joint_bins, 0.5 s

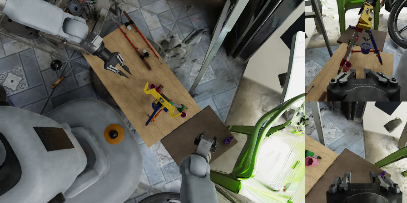R joints 30 41 -116 98 94 -3 20, 541 -261 311, 57 16 -80, 49 -85 18, 44. L joints -24 -19 104 -103 -57 -10 22, 399 164 361, 28 -73 -62, -93 -36 0, 19. Camera 279 -181 1424, 13 17 -98, 81 -58 0

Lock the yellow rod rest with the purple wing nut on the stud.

96 139 154 90 165 123 133 113 128 128 128 128 128 128 128 50
